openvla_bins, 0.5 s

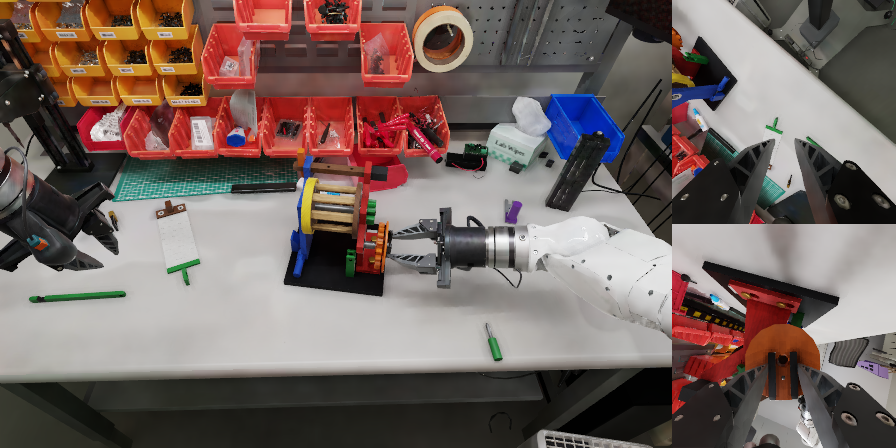R 106 38 722, -94 0 33, -15 89 -43, 34. L -333 44 572, 17 49 86, -74 63 -22, 22. Camera 672, 0 -67 -74

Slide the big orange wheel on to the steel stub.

122 127 128 128 128 128 0 128 128 128 128 128 128 70
